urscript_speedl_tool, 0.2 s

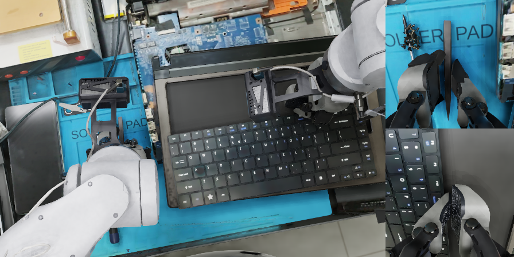R 165 857 163, -25 96 -16, -10 14 99, 0. L -111 882 106, -9 94 34, 99 7 7, 6. Camera 896, 0 99 15, 100 0 0

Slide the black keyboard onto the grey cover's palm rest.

speedl(in_tool([0.000, -0.025, 0.003, 0.00, 0.00, 0.00]), a=5) # right
rq_move(255) # right
speedl(in_tool([-0.001, 0.000, 0.009, 0.00, 0.01, 0.00]), a=5) # left
rq_move(255) # left
